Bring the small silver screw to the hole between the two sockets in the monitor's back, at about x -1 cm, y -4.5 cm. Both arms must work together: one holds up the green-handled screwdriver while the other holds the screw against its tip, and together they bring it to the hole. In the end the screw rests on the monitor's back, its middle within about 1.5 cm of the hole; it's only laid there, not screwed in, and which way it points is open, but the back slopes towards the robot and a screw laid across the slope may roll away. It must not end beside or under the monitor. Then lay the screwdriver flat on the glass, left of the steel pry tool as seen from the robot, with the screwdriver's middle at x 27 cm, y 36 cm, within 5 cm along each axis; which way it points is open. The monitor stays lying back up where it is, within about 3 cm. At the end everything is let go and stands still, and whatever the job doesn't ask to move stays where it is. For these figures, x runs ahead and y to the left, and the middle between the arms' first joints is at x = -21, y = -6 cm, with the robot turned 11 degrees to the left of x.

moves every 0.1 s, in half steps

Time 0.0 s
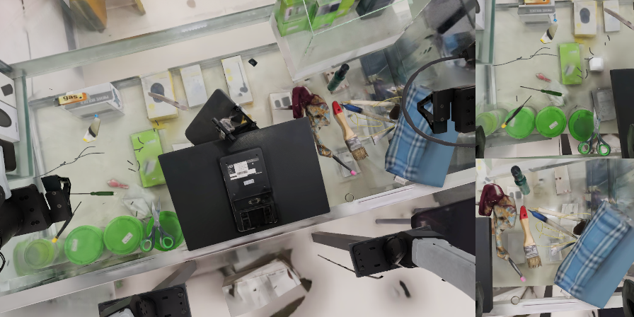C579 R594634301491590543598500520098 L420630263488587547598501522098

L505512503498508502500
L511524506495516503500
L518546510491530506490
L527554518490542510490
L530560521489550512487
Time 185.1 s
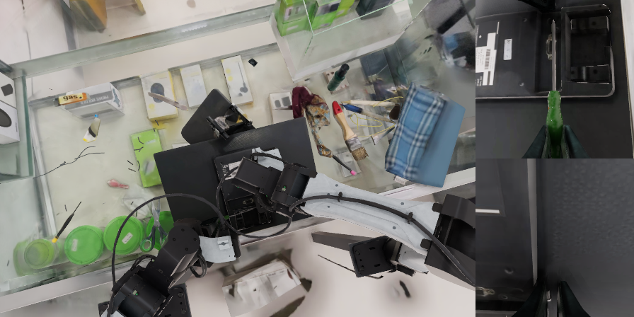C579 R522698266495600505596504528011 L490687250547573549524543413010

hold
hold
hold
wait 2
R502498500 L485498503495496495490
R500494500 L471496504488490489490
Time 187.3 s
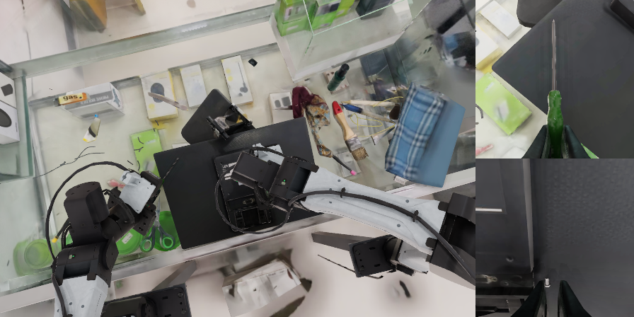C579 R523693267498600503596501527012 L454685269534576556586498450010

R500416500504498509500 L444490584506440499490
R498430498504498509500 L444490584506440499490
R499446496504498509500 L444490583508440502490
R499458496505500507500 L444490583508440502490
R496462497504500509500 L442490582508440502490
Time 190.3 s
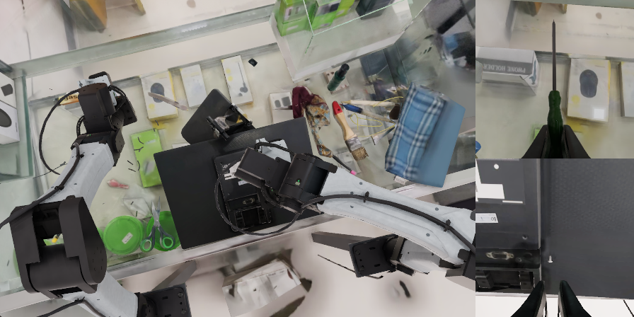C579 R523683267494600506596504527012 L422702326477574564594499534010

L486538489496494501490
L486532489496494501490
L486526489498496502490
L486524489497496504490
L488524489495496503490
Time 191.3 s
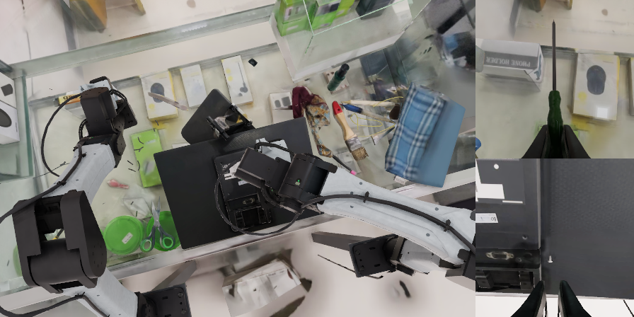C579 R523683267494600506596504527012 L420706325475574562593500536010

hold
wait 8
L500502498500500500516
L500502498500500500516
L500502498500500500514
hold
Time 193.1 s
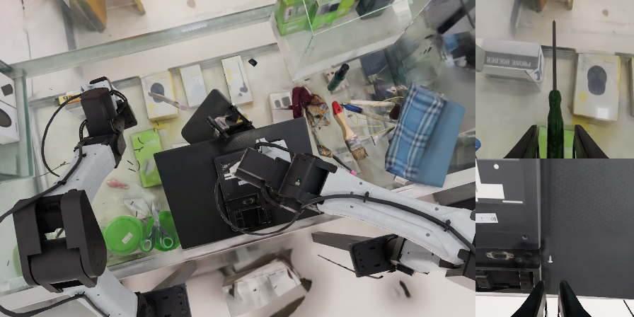C579 R523683267494600506596504527012 L420706325475574562593501537025

hold
R507520497 L502478498
R513540497 L502454500
R520556494 L507430485
R515552495 L511408478
R506540499503500507500 L512392480
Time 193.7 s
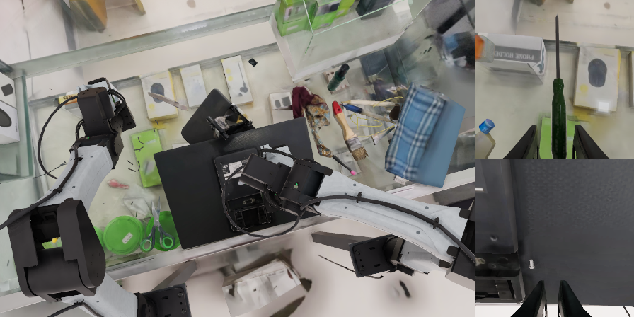C579 R527692265498600504596501527012 L421701322475576560593501537025

R497522504502500509500 L511412488508500500500
R495512505502500509500 L513434484
R495506505503500507500 L516452483
R500510502 L516454481
R504512501 L515442489
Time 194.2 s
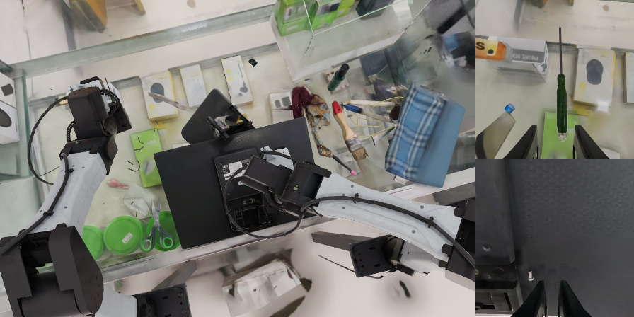C579 R527695265496600505596502527012 L421693318475576559593502537025

R504510501 L511440494506500499500
R504508501 L511448496506500499500
R502508500 L510458500506500499500
R504510501 L511462506508500500500
R504510501 L511462508510500500500
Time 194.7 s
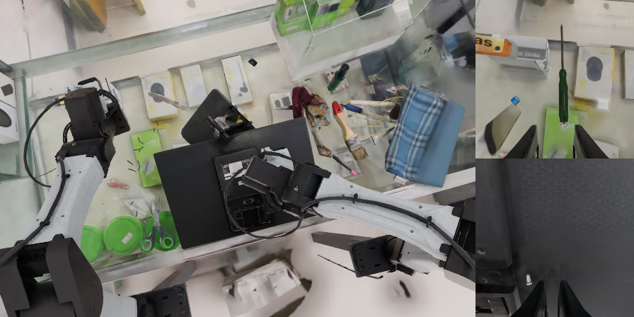C579 R527696265496600505596503527012 L421691316475577558593502537025

R504512501 L510460510510500500500
R502512500 L510460510510500500500
R502514500 L508464510508500500500
R504514501 L506476509506500501500
R506516501 L501488506
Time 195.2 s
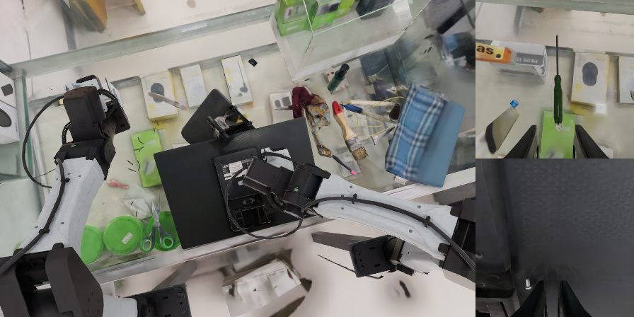C579 R527697265495600505596503527012 L423687317475575561593501537025

R504514501 L499492506
R504512501 L499492506
R504510501 L499494506
R506510501 L499496504
R506510499
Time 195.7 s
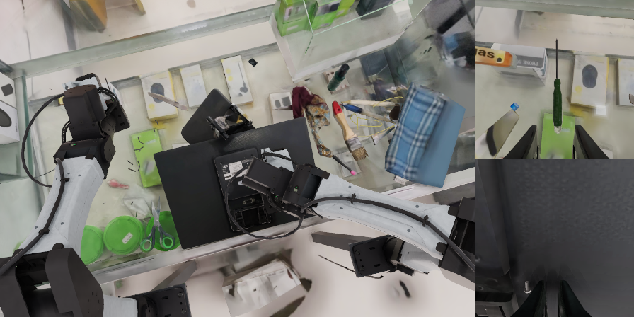C579 R527698265495600505596503527012 L423686317475575561593501537025

R504508499
hold
hold
hold
hold
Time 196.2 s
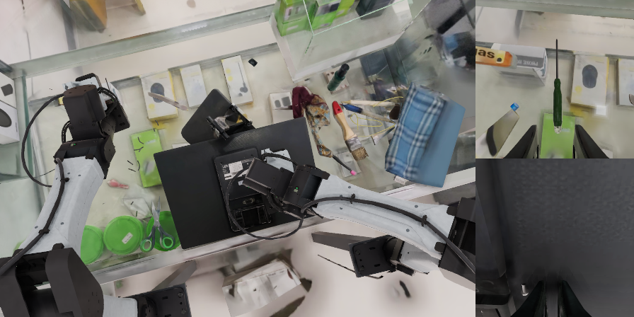C579 R527699265495600505596503528012 L423686317475575561593501537025

hold
R500500498
R498500498
R496498497
R494498499
R494498499
R492498500
R490498500
R490498500
R488496500
R486496499
R484496499
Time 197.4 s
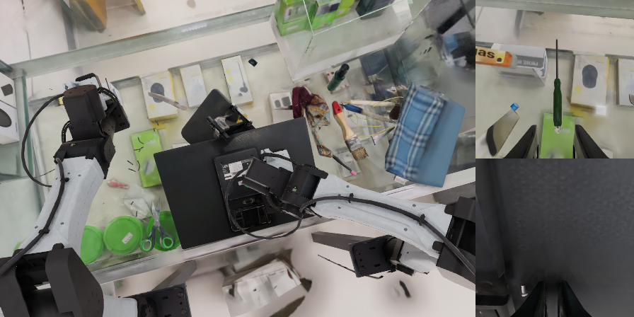C579 R527699265496600505596503528012 L423686317475575561593501537025

R482496498
R482496498
R480496498
R480496498
R480496498
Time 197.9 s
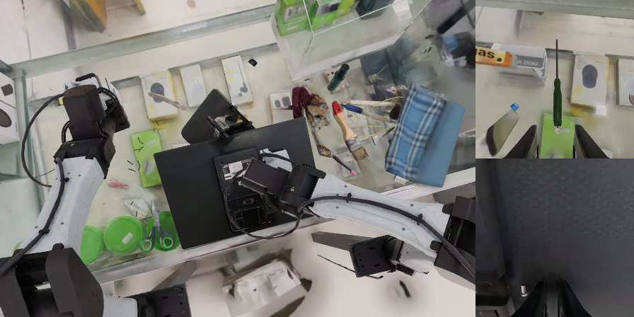C579 R527699265497600505596501528012 L423686317475575561593501537026

R480496498
R480496498501502506500
R480496498501502506500
R482496498501500506500
R485496501499500506500
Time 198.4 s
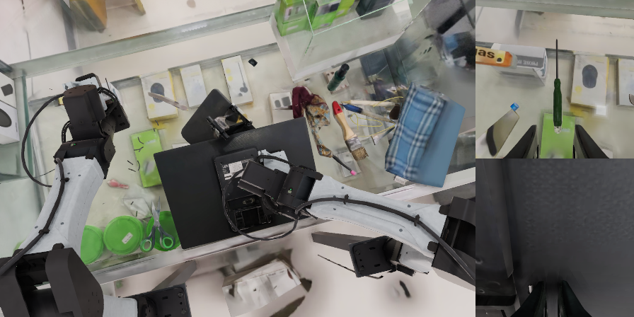C579 R526699265497600506596501528012 L423686317475575561593501537026

R491496502
R493498503
R497498504
hold
R504498503
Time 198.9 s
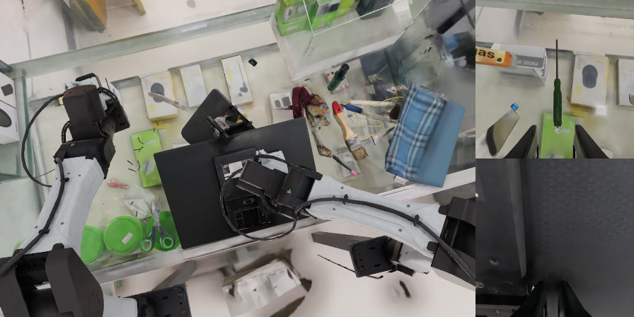C579 R524699265494600505596504528012 L423686317475575561593501537026

R506498501
R506498501
R508500500
R509500498
R509500498
R511498498
R510498500
R510496500
R512496500
R512494502
R514494503
R514490503
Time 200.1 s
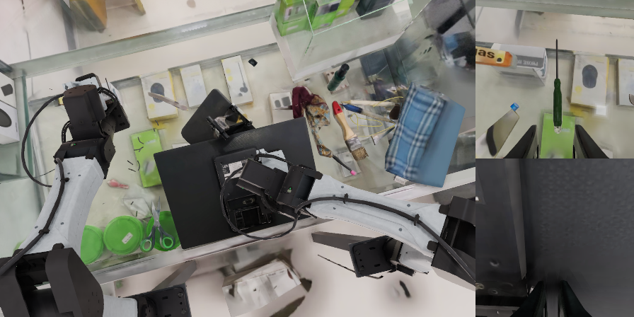C579 R524699265494600505596504527012 L423686317475575561593501537026

R514488501
R514470501
R514452501
R512432502
R509422504
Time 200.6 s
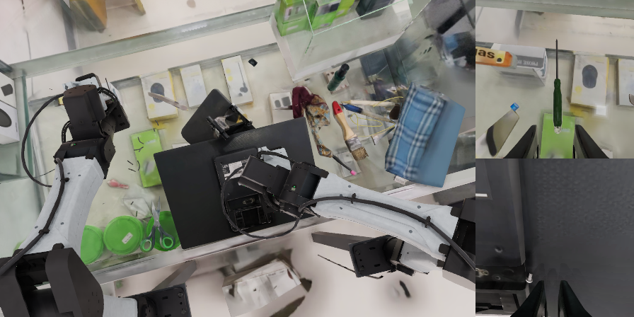C579 R525693265494600505596504527012 L423686317475575562593501537026

R514422501
R519428498
R521450496
R519470496
R517484495
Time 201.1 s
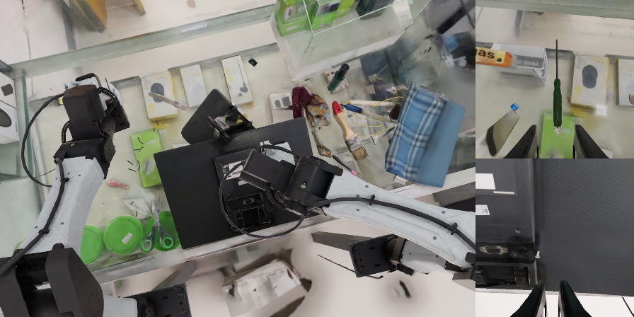C579 R525684266494600505596504527012 L423686317475575562593501537026

R513488498
R510488500
R506488501
R502492500
hold
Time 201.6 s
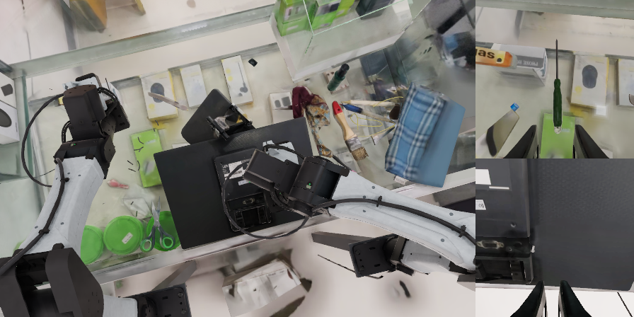C579 R527682265494600505596504528012 L423686317475575562593501537026

hold
hold
hold
hold
hold
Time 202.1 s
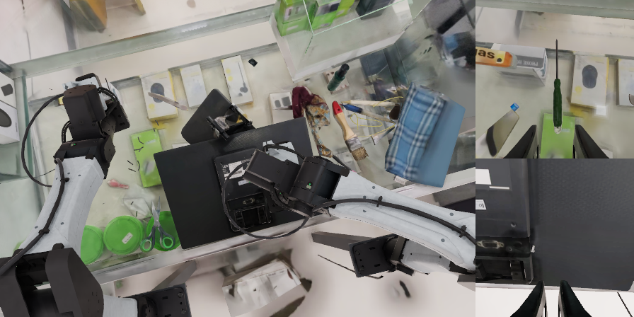C579 R527682265494600505596504528012 L423686317475575562593501537026

hold
hold
hold
hold
hold
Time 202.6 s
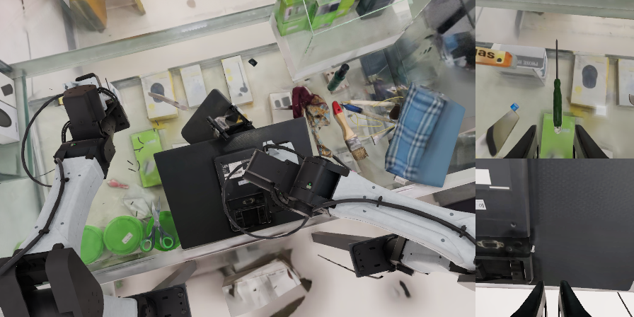C579 R527682265494600505596504528012 L423686317475575562593501537026

hold
hold
hold
hold
hold
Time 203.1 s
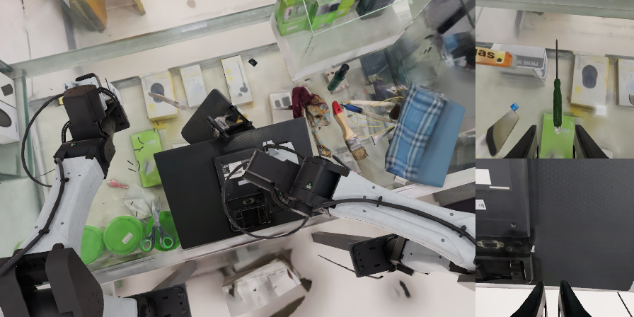C579 R527682265494600505596504528012 L423686317475575562593501537026

done
